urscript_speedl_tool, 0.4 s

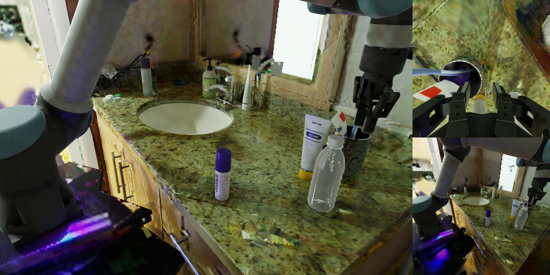R 344 220 533, 0 100 0, -7 0 -100, 34. Camera 374, 0 44 90, 100 -1 0

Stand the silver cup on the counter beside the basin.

speedl(in_tool([0.000, 0.000, 0.016, 0.00, 0.00, 0.00]), a=5)
rq_move(154)
